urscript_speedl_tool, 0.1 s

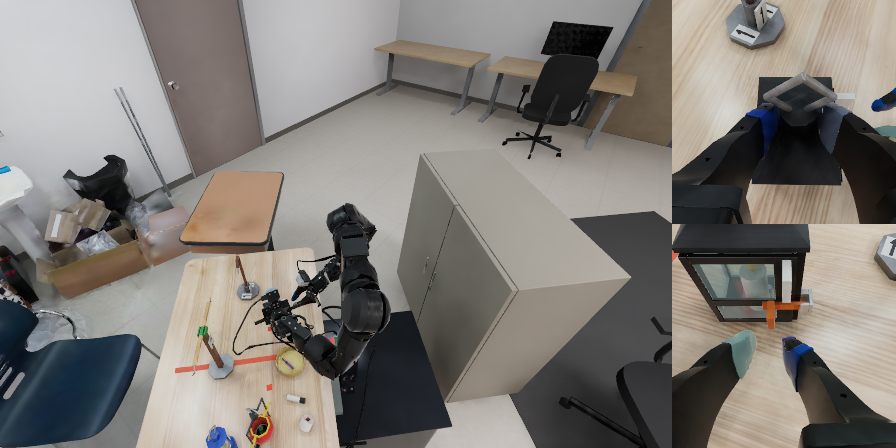R -166 1058 726, -78 47 -40, -45 0 89, 21. L -235 999 673, -39 53 76, 89 1 45, 27. Camera 1116, 0 66 75, 100 0 0

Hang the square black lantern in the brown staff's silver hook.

speedl(in_tool([0.000, 0.000, 0.000, 0.00, 0.00, 0.00]), a=5) # right
rq_move(198) # right
speedl(in_tool([0.000, 0.000, 0.000, 0.00, 0.00, 0.00]), a=5) # left
rq_move(143) # left
